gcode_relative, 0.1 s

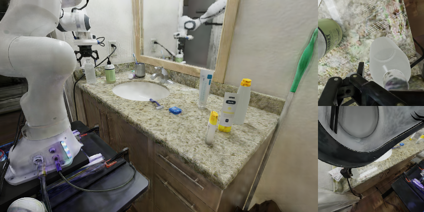R 394 555 118, -1 -1 -100, -91 41 0, 88. Camera -85 -583 379, 65 62 -44, 70 -72 2

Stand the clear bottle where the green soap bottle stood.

G91 G1 X-0.2 Y-0.3 Z-0.4 A0.0 B0.0 C0.0 S88.1
